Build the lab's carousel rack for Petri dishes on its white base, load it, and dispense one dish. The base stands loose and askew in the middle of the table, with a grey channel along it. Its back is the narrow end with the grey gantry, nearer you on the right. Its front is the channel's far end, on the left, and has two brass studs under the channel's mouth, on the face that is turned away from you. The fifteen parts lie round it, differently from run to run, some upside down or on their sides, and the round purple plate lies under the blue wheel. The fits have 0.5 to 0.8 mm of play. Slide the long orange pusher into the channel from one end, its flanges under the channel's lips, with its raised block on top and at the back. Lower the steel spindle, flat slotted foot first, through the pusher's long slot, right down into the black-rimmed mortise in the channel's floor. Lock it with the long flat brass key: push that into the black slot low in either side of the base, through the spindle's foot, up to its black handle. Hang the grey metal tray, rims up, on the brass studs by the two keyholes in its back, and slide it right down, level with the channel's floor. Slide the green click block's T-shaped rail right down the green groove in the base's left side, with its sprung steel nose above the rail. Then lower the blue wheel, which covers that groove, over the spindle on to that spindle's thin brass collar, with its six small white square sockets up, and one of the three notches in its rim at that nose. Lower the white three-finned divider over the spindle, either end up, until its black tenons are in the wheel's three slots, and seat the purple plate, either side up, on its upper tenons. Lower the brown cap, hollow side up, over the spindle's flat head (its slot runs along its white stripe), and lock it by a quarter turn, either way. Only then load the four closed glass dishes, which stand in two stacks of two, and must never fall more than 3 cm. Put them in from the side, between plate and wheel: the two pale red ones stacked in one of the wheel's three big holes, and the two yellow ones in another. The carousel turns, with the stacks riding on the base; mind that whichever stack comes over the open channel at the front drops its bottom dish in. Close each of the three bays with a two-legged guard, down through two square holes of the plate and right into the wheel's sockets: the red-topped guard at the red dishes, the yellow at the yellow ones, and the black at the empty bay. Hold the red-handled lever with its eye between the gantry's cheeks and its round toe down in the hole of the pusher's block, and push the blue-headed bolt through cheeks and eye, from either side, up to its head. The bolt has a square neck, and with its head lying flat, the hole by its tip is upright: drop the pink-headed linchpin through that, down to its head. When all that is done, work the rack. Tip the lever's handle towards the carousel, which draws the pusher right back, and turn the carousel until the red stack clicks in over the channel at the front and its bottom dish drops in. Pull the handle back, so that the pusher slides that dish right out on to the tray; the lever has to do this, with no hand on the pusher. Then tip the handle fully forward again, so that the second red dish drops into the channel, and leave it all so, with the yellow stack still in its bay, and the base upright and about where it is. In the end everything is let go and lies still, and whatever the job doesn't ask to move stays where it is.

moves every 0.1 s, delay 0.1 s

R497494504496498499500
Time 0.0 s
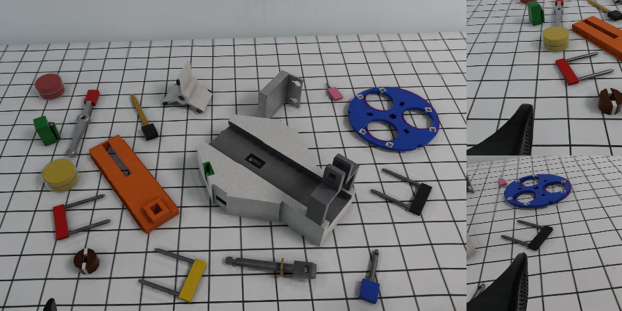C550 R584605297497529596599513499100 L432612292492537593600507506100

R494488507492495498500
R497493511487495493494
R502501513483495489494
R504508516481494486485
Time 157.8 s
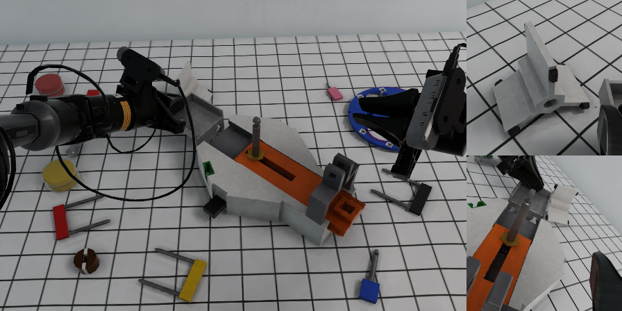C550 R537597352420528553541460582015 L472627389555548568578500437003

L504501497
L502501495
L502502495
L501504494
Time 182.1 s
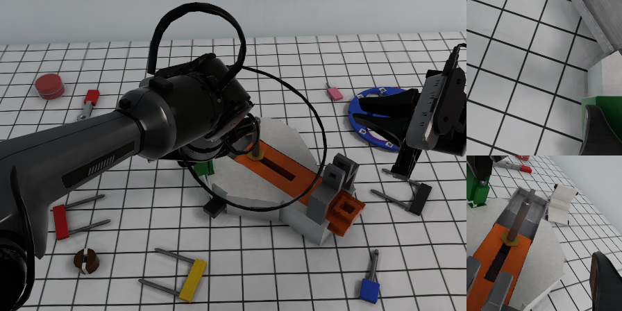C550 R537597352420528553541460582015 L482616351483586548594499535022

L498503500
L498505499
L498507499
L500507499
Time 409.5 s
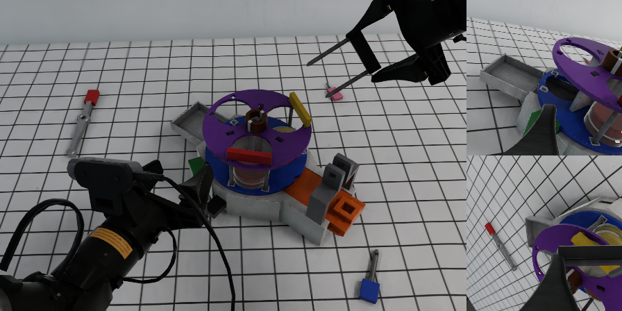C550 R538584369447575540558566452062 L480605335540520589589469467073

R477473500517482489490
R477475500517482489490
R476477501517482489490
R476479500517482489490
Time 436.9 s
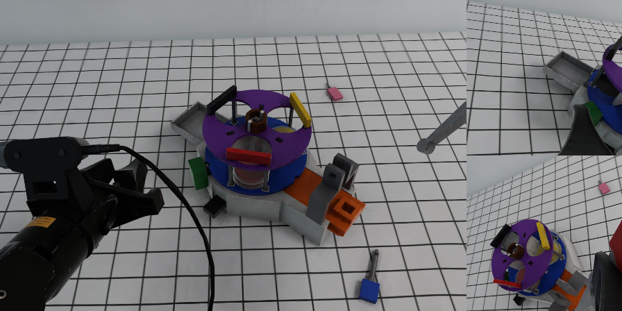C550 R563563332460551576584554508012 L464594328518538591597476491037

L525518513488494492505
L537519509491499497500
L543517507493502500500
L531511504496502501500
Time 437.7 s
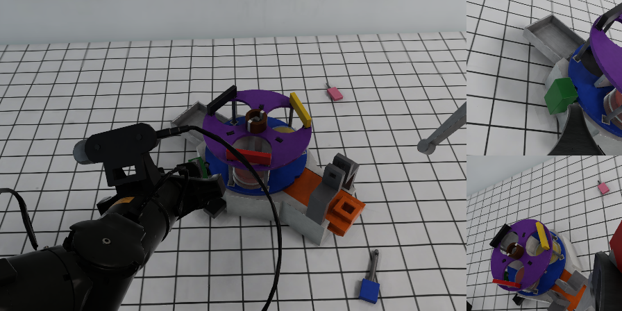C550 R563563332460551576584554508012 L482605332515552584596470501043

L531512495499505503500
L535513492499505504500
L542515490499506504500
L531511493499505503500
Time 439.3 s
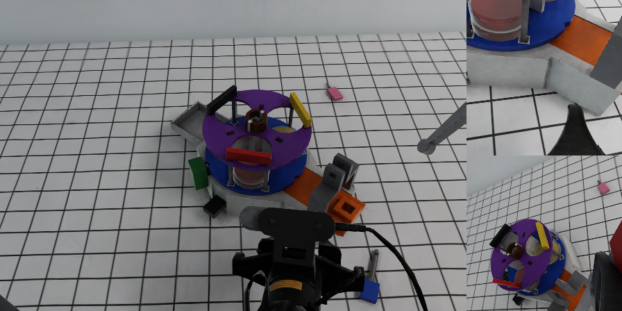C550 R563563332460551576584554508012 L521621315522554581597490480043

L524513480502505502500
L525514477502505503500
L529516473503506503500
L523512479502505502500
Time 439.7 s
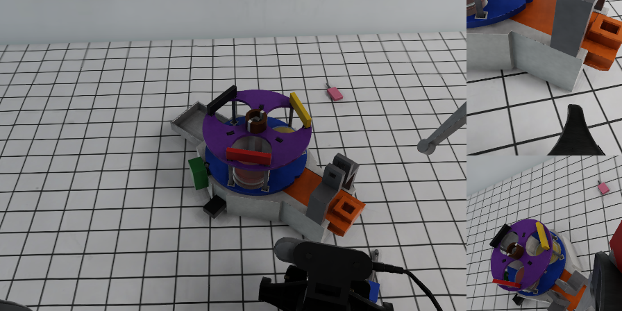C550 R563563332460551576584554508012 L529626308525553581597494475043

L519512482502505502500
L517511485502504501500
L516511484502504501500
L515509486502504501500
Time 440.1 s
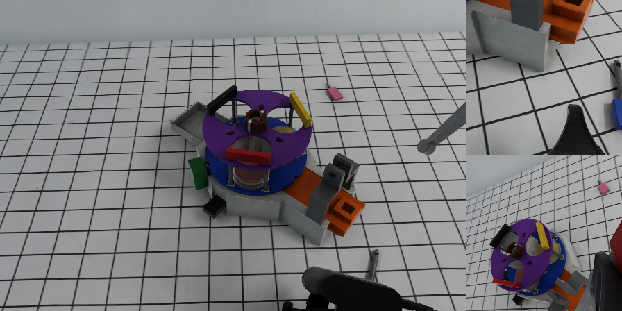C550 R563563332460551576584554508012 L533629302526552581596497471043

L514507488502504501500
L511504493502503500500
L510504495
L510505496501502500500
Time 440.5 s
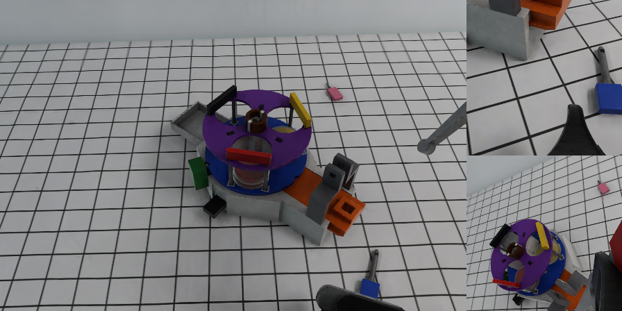C550 R563563332460551576584554508012 L536631300527551581595499469043

L511506495501503500500
L511506495501503501500
L511507495502504501500
L509505496502503500500
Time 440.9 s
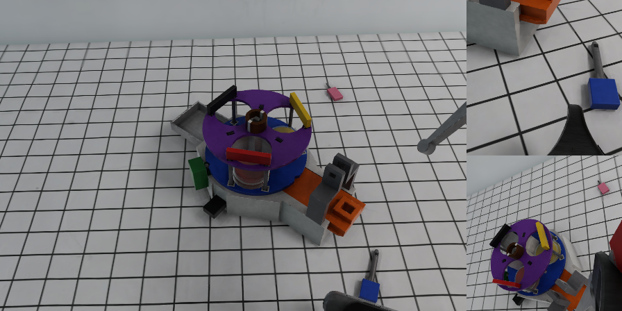C550 R563563332460551576584554508012 L538633298528551581595500468043

L507503497
L506501498
L505500499
L505501499
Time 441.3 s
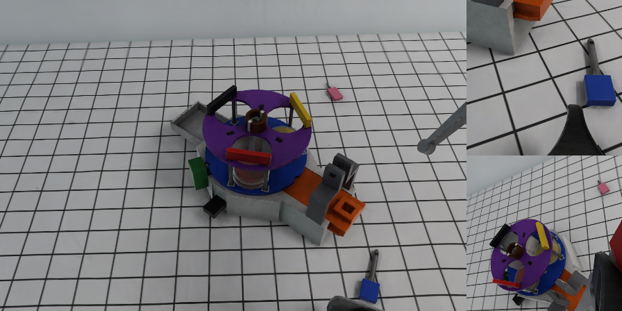C550 R563563332460551576584554508012 L538633298528550582594501467043

L505501499
L505501499
L503501499
L502501499
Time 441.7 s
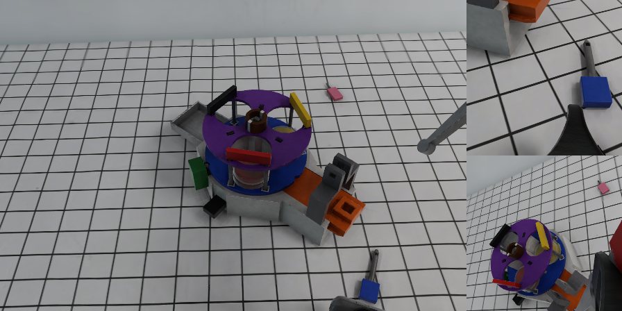C550 R563563332460551576584554508012 L539633298529549582594500466043

hold
hold
L503506507
L505510515
L504510515
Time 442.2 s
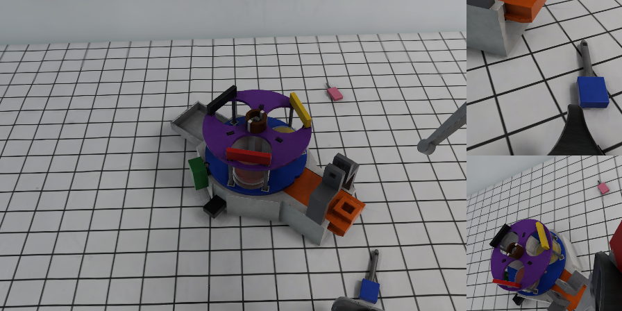C550 R563563332460551576584554508012 L541635299531549582594500465043

L503509517
L503508516
L504508514
L504507513
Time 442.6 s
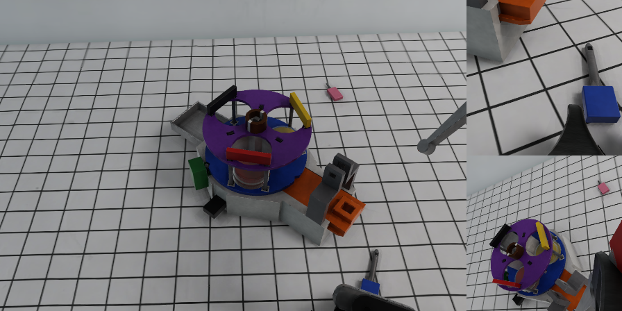C550 R563563332460551576584554508012 L542637304530549582594501465043

L503506511
L502506510
L501505508
L501505508
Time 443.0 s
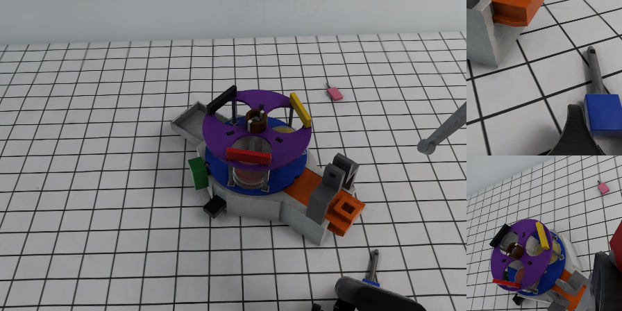C550 R563563332460551576584554508012 L543639306530549582594501465043

L501506508
L500505507
L499504505
L499502504
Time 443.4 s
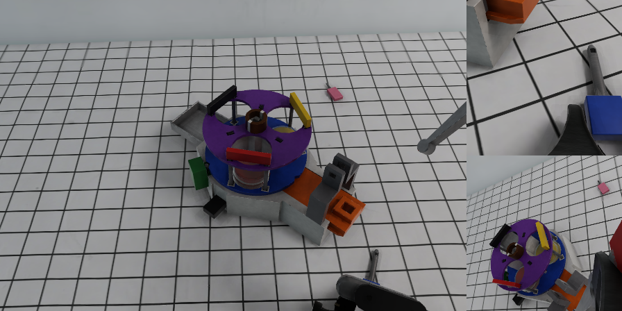C550 R563563332460551576584554508012 L543641307531549581593501465043

L499501504
L499501504
L498501503
L498500503
L499500502499500500460
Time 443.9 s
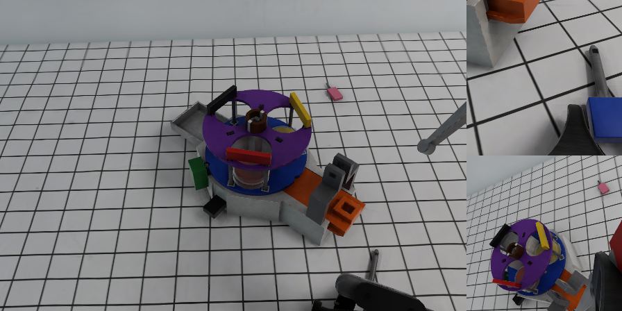C550 R563563332460551576584554508012 L543641308530550581594500465043

L499500501499500500460
L500500500499500500471
L500500499500500500477
L500499499500500500477
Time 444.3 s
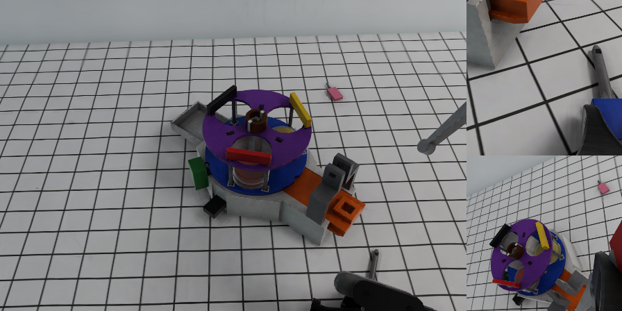C550 R563563332460551576584554508012 L543641308530550581594500465024

L500499500500500500477
L499500500
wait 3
L500486501
L500472502
L499460505502499499490
L498454507504499498490
L498453508504498498490
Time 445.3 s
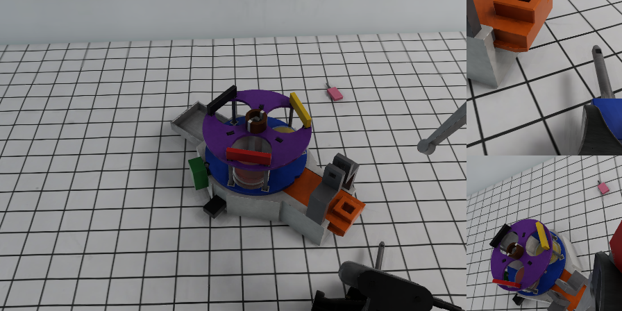C550 R563563332460551576584554508012 L544632308532549581593499464024

L498466507503498499490
L495466508504497498490
L494462509504497497490
L493454511505497496490
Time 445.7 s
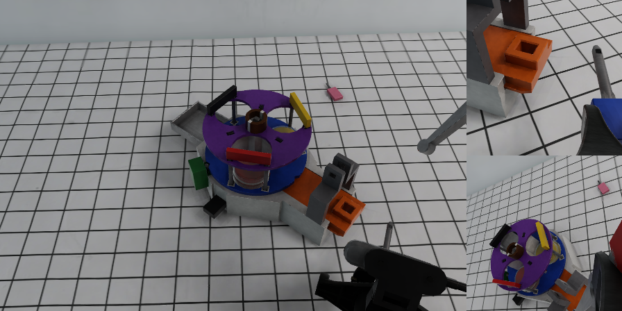C550 R563563332460551576584554508012 L543621310532547582594497465024

L494465509504497498490
L492465510504497498490
L490462510505497497490
L489455512505496496490
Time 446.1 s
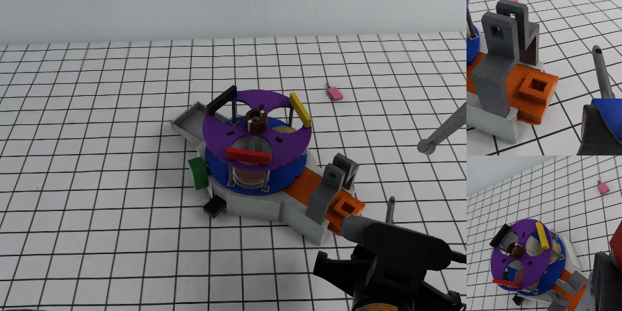C550 R563563332460551576584554508012 L542610312532543584594496466024

L491465509504497497490
L489466510504496497490
L487464510504496497490
L484457512505495496490
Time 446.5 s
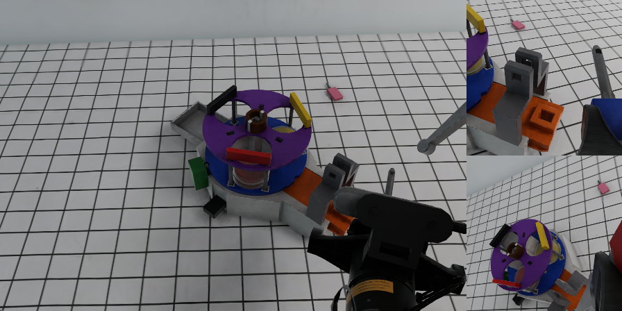C550 R563563332460551576584554508012 L539600315532539586594494468024

L488466510504496497490
R496501502500498498490 L486466511504496496490
R492502504500495496490 L484464511504496496490
R490503506500494495490 L481458512505495495490
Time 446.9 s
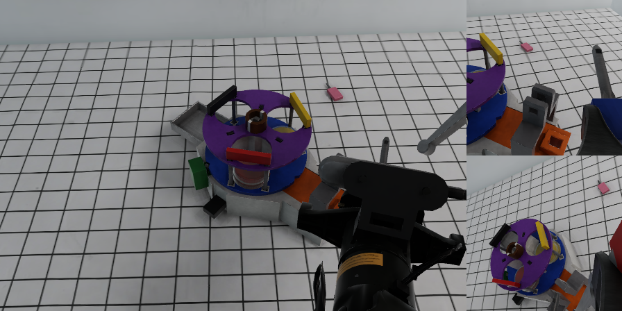C550 R562563332459551576584554509012 L535590317531535588595491470024

R493502506500495496490 L485468509504496497490
R489503507500493494490 L483469510504495497490
R485503509501491492490 L480467511504495496490
R481505511501488490490 L476461513504494495490
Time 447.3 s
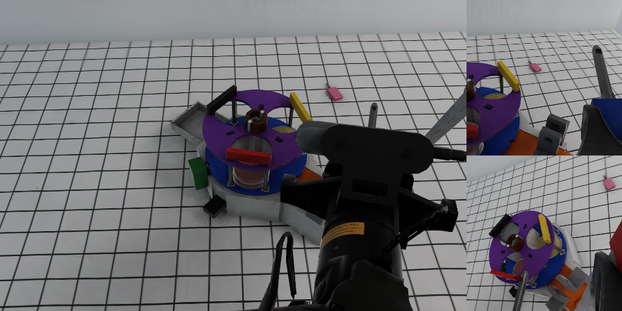C550 R558564333456554572586549516012 L530579320529530591596488473024

R487504509501492492490 L482469510504495496490
R486504509502491492490 L480470511504494496490
R483505509502490492490 L477470512504494496490
R480505510503488491490 L473464514504493495490
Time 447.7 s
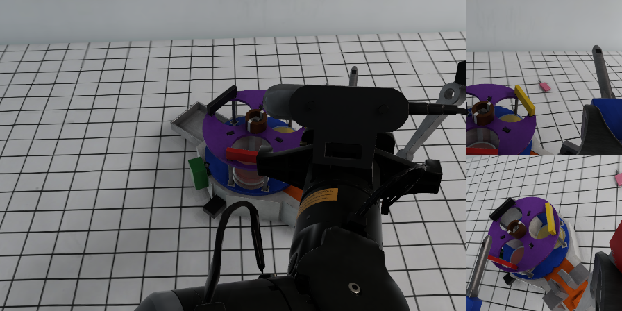C550 R553567335453558567587541526012 L524570324526525593596485478024

R486503509502492493490 L479471511503494496490
R486503509503492493490 L477473512503494496490
R483503510503491492490 L474473514503493496490
R479504511503488490490 L470470516504492495490
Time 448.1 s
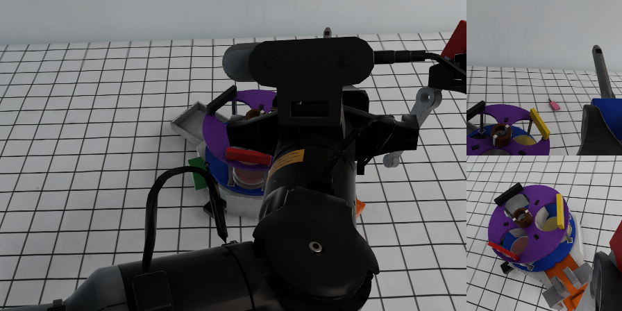C550 R548569336451561563587535535012 L517562327521522595597481482024

R485502509502492493490 L477476512503494496490
R485502509502491493490 L475479514503493496490
R483502509502490492490 L471480517504492496490
R479503509502487490490 L467477521505490495490
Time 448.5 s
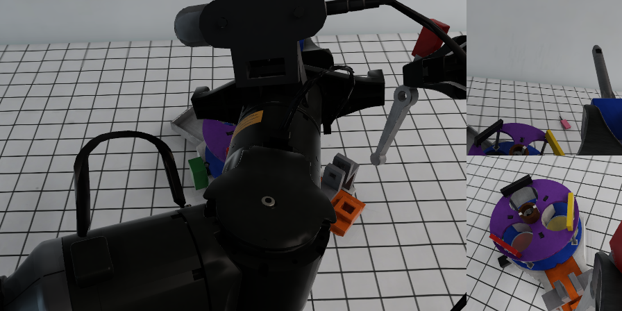C550 R541570339449563558585526546012 L508555332515518597597477490024

R477504509501487490490 L464483526505489495490
R476504509501487489490 L464489528505489496490
R476503509501487489490 L465495530505489496490
R477503509501486489490 L469506529504491497490
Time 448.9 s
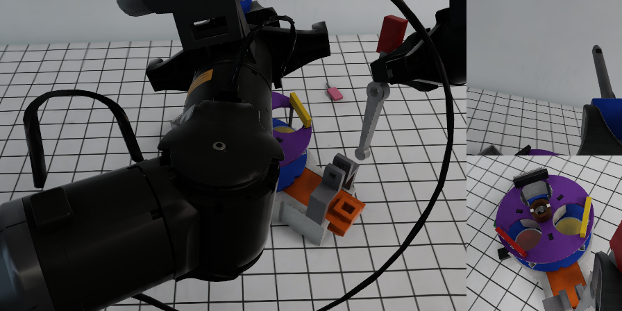C550 R533571342448568552580516558012 L495551341502513599596473502024

R477503509501486489490 L474515528503493498490
R477504509501487490490 L478523528502494500490
R484503505501491493490 L488519519501496501490
R487505504501492493490 L488521518500497501490
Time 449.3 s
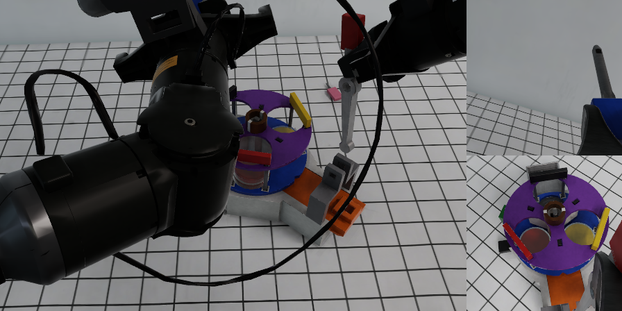C550 R526572345449573546572508569012 L485556350493511599595470510024

R487506504501492493490 L484524518500497501490
R485507504501491493490 L481528521500496501490
R489506503501493494490 L487523516
R494508501501495496490 L487518512500498501490
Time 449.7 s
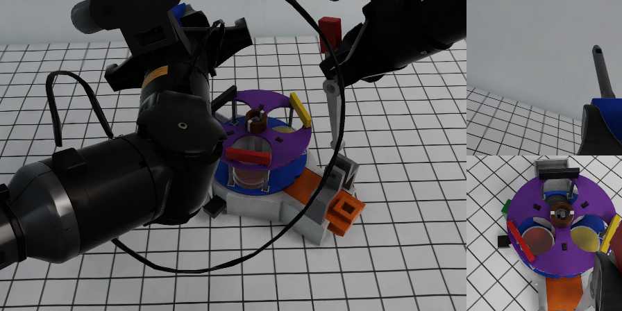C550 R522574346450575542566503575012 L479564355489511599595471514024

R497509500501497497490 L486514510500498501490
R498510500501498497490 L486514510499498501490
R498510501 L487513509
R498508502501499498490 L491511507499498501490
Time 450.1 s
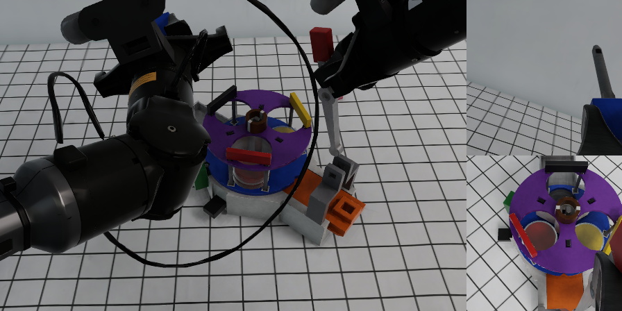C550 R521577345451577541564501576012 L474567357486512598594471517024

R499505503 L493507505
R499503503 L493504504501499501490
R499502503 L492502503
R499501503 L492501503501499500490
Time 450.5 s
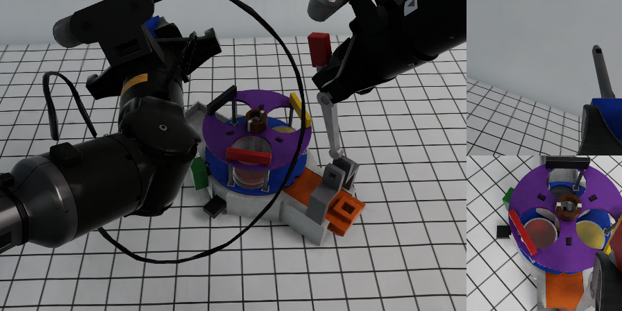C550 R521577345451577540564500577012 L472569359485512598594471518024

R499501503 L492499502501498500490
R499501502 L494498501
L496497501
L497497500
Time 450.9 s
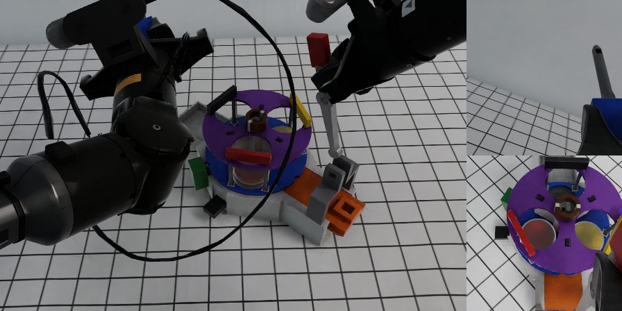C550 R521578346451577541564500577012 L470569359483512598594471520024

L498498500
L499498500
L499498500
L499498500
L499498500
hold
